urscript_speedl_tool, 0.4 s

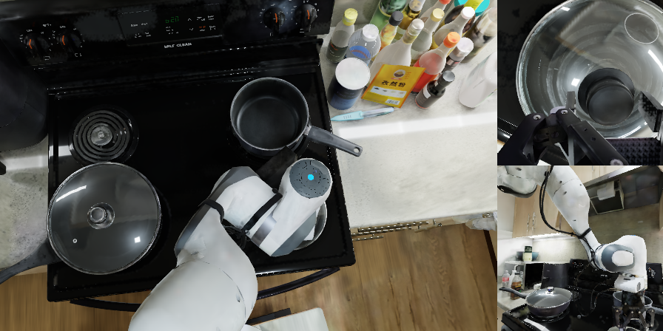R 100 1005 160, 0 100 0, 75 0 66, 65. Camera 1044, 0 96 26, 100 0 0

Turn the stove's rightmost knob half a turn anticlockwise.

speedl(in_tool([0.012, 0.018, -0.103, -0.03, 0.06, 0.01]), a=5)
rq_move(66)
